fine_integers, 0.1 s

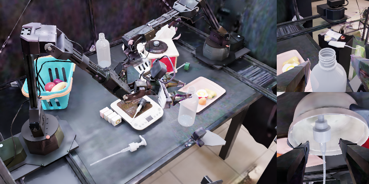R 11 -32 74, -14 -39 -91, 94 -34 0, 38. L -218 -2 178, -42 -90 -11, -91 42 -1, 55. Camera -663 551 786, 59 -45 -67, -61 -79 0
1106,-3204,7393,23277,16400,-5062,3845,-21793,-234,17769,9356,-14880,8501,5464

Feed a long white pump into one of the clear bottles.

354,-4132,6223,23131,16453,-5132,3816,-22220,-1744,16693,9525,-14873,8451,5414
